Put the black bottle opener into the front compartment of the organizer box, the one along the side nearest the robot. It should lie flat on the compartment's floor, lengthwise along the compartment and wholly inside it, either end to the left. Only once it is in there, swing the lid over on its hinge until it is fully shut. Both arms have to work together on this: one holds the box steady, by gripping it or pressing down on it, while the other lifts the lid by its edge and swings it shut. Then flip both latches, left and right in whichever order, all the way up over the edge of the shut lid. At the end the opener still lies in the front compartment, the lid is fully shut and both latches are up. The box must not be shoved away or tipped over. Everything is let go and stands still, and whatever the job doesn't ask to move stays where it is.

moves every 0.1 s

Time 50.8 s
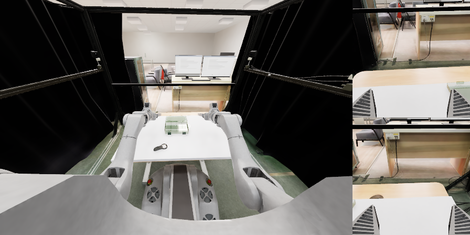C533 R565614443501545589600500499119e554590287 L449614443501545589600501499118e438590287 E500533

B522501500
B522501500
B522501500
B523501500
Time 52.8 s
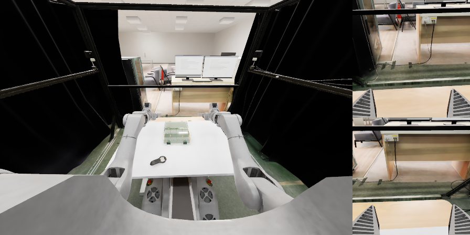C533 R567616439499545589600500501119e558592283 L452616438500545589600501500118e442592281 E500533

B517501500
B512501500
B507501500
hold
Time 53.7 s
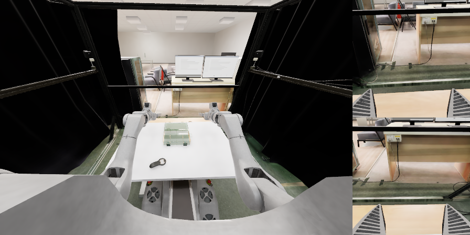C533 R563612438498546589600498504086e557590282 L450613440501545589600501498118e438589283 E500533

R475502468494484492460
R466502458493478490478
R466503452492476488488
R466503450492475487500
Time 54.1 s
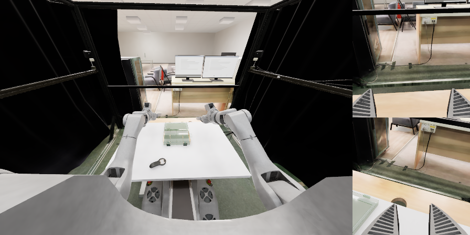C533 R547613421477556580593487536051e572591279 L450613440501545589600501498118e438589283 E500533

R466501450492474487500
R467497452493474487500
R468495454493475486500
R467494455493475486500
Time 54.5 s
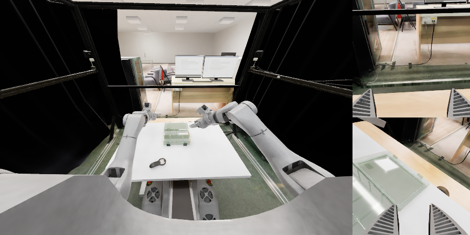C533 R530614399460570559569480570051e591584283 L450613440501545589600501498118e438589283 E500533

R468492457494475487500
R468490458495475488500
R467490458494475488500
R466489460495474488500
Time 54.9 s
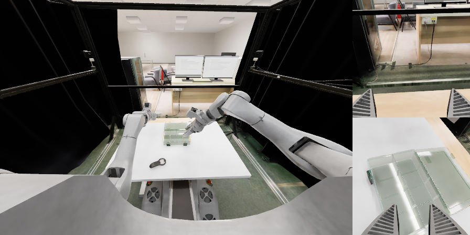C533 R514615377455583534534481592051e599571295 L450613440501545589600501498118e438589283 E500533

R465487464496476489500
R464488465496478490500
R463490466497480491500
R462492466498480492500
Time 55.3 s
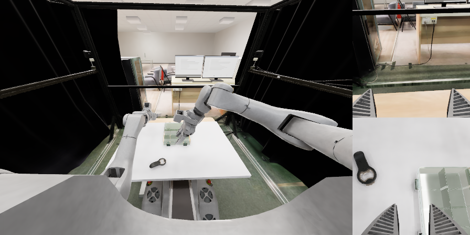C533 R500615360461591512501487599051e595558309 L450613440501545589600501498118e438589283 E500533

R460496463497480492500e474467532
R460497462496480492500e468465531
R461495467497481493500
R461497463497481493500
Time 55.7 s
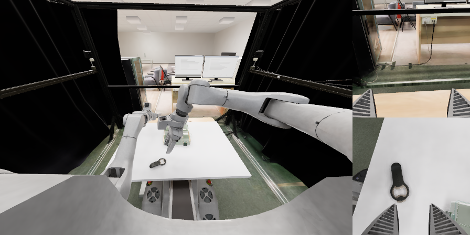C533 R485616343471595496473495596051e583547319 L450613440501545589600501498118e438589283 E500533

R469499469497485494500e464473517
R476498478498489496500e472474513
R487496495501495498500
R495497499
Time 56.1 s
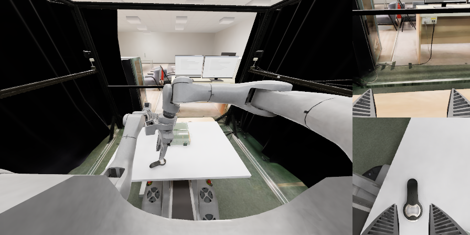C533 R478616336476597490460500592051e573540324 L450613440501545589600501498118e438589283 E500533

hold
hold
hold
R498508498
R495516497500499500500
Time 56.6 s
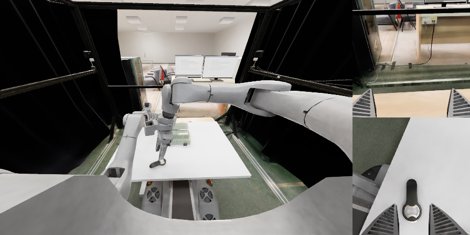C533 R477617336476597491460499592051e572540324 L450613440501545589600501498118e438589283 E500533

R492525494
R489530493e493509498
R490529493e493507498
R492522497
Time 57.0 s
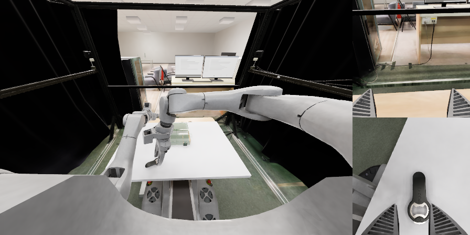C533 R474628334477597491460499592051e570544323 L450613440501545589600501498118e438589283 E500533

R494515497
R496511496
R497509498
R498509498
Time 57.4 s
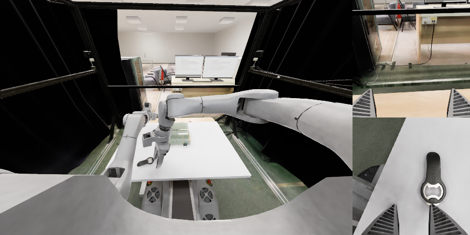C533 R473632333477597490460499592051e568546322 L450613440501545589600501498118e438589283 E500533

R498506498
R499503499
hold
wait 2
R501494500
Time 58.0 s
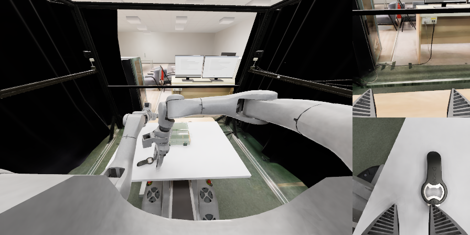C533 R472633333476597490460499591051e569546322 L450613440501545589600501498118e438589283 E500533

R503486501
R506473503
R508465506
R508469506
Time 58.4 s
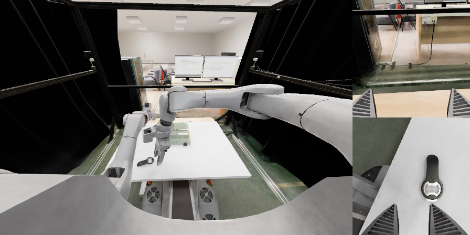C533 R475624334476597490459500591051e570542323 L450613440501545589600501498118e438589283 E500533

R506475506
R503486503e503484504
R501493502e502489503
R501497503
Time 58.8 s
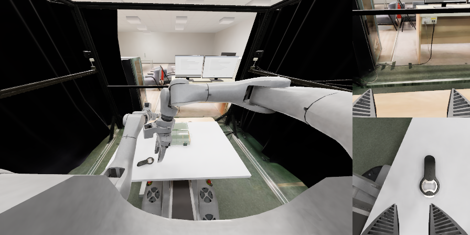C533 R476619334476597490460500591051e571537325 L450613440501545589600501498118e438589283 E500533

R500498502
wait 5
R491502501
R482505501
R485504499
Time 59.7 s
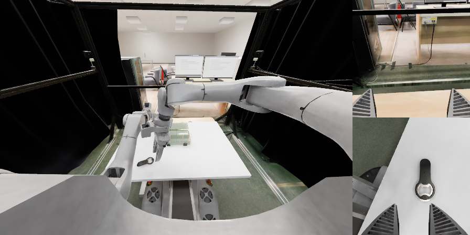C533 R472620336476597490460499592051e568537325 L450613440501545589600501498118e438589283 E500533

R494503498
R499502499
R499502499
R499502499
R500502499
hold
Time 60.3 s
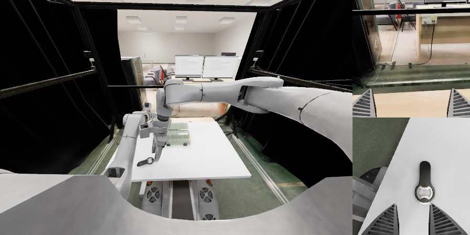C533 R471620335476597490460499591051e567537325 L450613440501545589600501498118e438589283 E500533

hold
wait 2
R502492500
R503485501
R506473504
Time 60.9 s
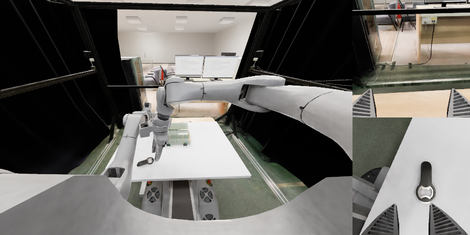C533 R472617335476597490459500591051e568536325 L450613440501545589600501498118e438589283 E500533

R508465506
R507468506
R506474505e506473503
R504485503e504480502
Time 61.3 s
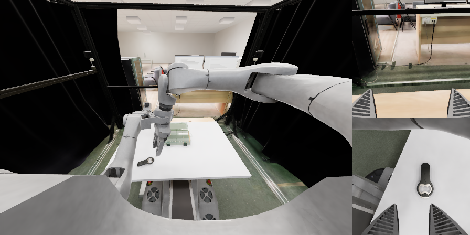C533 R475607336476597489459500591051e570528326 L450613440501545589600501498118e438589283 E500533

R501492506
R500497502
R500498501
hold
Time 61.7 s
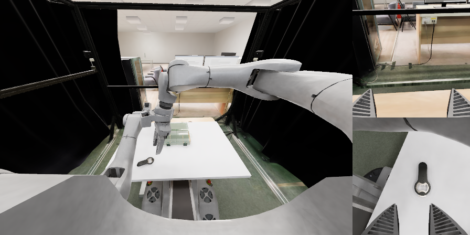C533 R475606337476597490459499591051e570526327 L450613440501545589600501498118e438589283 E500533

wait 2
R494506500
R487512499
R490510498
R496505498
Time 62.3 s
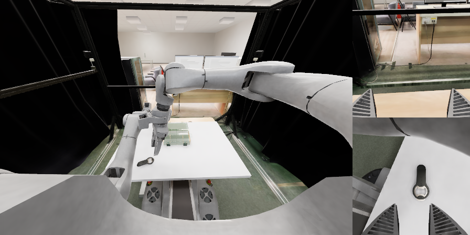C533 R472608337476597490460499591051e567528327 L450613440501545589600501498118e438589283 E500533

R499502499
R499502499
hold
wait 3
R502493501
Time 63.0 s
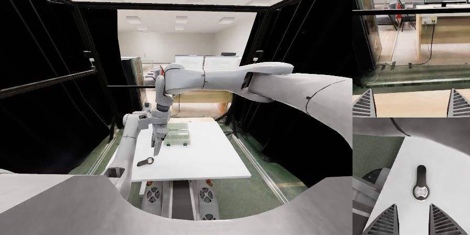C533 R472609336476597490459500591051e567527327 L450613440501545589600501498118e438589283 E500533

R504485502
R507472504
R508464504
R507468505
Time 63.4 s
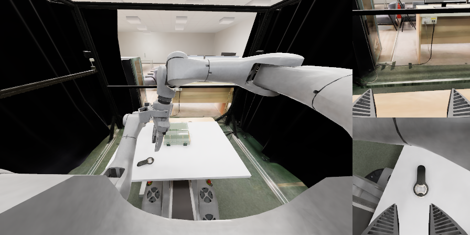C533 R474601337476597490459500591051e569523327 L450613440501545589600501498118e438589283 E500533

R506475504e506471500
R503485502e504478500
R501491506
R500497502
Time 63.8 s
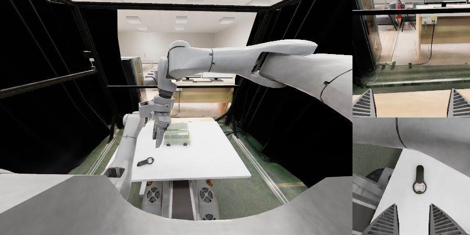C533 R475595338476597490460500591051e570516327 L450613440501545589600501498118e438589283 E500533

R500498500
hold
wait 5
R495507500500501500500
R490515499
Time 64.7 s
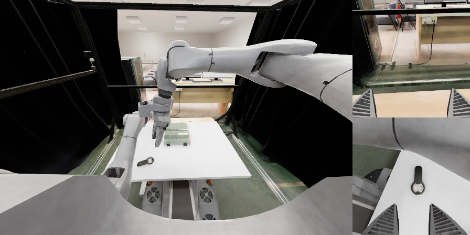C533 R474596338476597491460499592051e569517327 L450613440501545589600501498118e438589283 E500533

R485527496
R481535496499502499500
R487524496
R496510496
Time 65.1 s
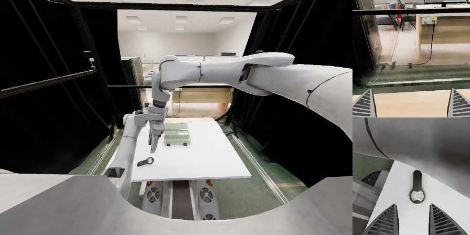C533 R468605337476597490461500592051e564522327 L450613440501545589600501498118e438589283 E500533

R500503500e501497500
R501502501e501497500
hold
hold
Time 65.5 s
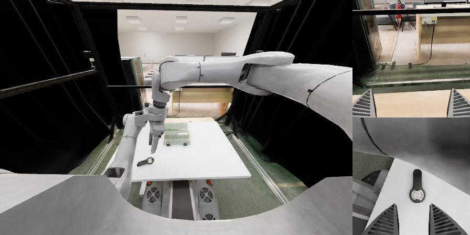C533 R468605338477597491462500592051e564522327 L450613440501545589600501498118e438589283 E500533

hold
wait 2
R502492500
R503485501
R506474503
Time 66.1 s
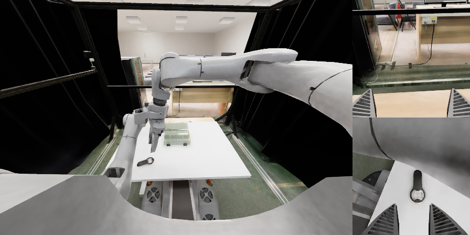C533 R469601337476597490461500592051e564519327 L450613440501545589600501498118e438589283 E500533

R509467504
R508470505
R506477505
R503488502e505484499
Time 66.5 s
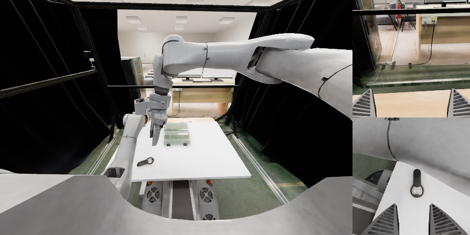C533 R471592338477597490462500592051e566513327 L450613440501545589600501498118e438589283 E500533

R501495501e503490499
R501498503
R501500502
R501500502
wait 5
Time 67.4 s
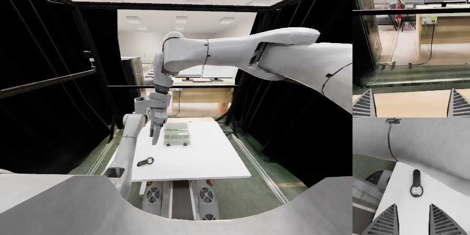C533 R472591339476597490462500592051e567511327 L450613440501545589600501498118e438589283 E500533

hold
R496507499 L501499494498500495460
R492515499 L503498489496500491460
R489523496 L507496480492500483460
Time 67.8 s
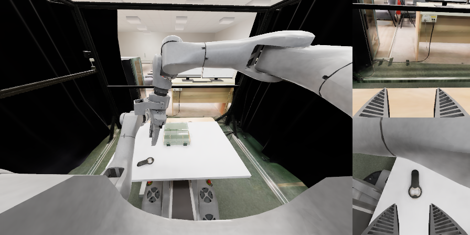C533 R470594339476597491462499592051e565513327 L450613436505549587600491499071e438590283 E500533

R487525495 L510494473489501477463
R487526495 L512491470488501474472
R486526495 L514490469488501473493
R486526494 L516489469488502473500
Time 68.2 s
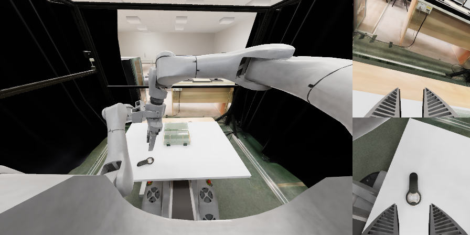C533 R465603339477597491462499592052e560519327 L456611427524556580592461501036e438589285 E500533

R486526494 L504493461485500470500e439487491
R486526494 L502493450481500464500e440486488
R486526494 L503489442478501458500e447487488
R488522494e491510498 L503485437476501455500e445486483
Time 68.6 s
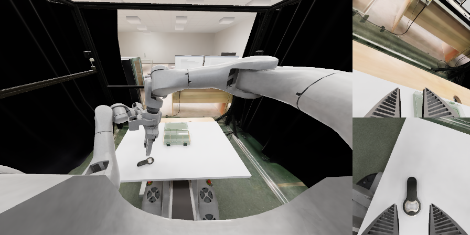C533 R460613338477597491462499592052e556525326 L460611420537557573581441505036e428587283 E500533

R490517494e493507498 L502482434475501452500e435481474
R494508495 L498482439477500455500e438480472
R497504496 L493486443478500460500e442480471
R499502497 L490492455481500470500e456484477
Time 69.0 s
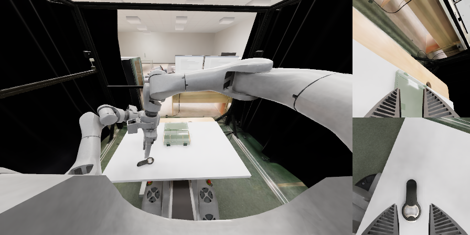C533 R458616338476597491462499592052e554526326 L464606408557551564557419514036e416584278 E500533

R499502497 L488497469486499480500e470488484
R499502496 L488503484492499491500e484493491
R499501496 L494506495497499499500
R499501498 L500503498
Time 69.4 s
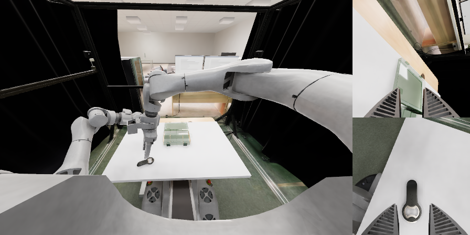C533 R458616338476597491462499592052e554526326 L460606402563550560546414522036e410581275 E500533

R500500498
hold
hold
hold
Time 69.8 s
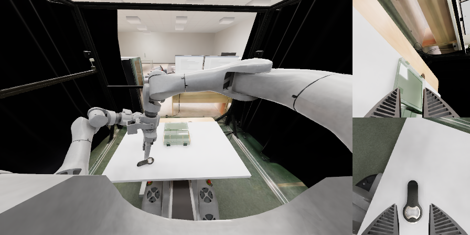C533 R458616337476597491461500592052e554527326 L461607402563550560546414523036e410581275 E500533

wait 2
R498508499
R495516498
R493525496
R491529496
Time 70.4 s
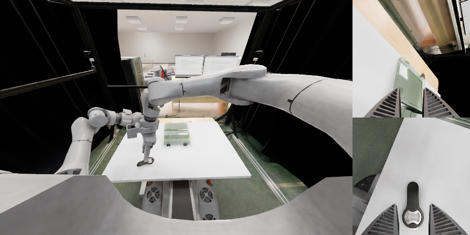C533 R456623336477597491462500593052e552530325 L461607402563550560546414523036e410581275 E500533

R492528496
R493524496
R495517497
R496511499
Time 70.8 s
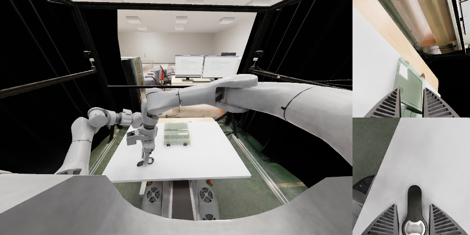C533 R454631335477597490462500592052e550536324 L461607402563550560546414523036e410581275 E500533

R497507500
R498507500
R499504501
R499502501
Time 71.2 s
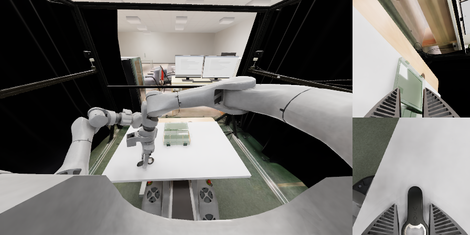C533 R454633334477597490462500592052e549537323 L461607402563550560546414523036e410581275 E500533

R499501502
R499500502
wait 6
R500500500500500501495
R500500500500500501495
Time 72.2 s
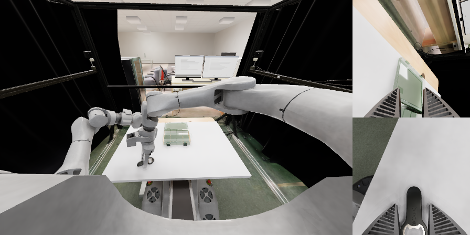C533 R454633335476597490462500592048e549537323 L461607402563550560546414523036e410581275 E500533

R500500500500500500490
R499500499499500500490
R499500500499500500490
R500500500500500500490
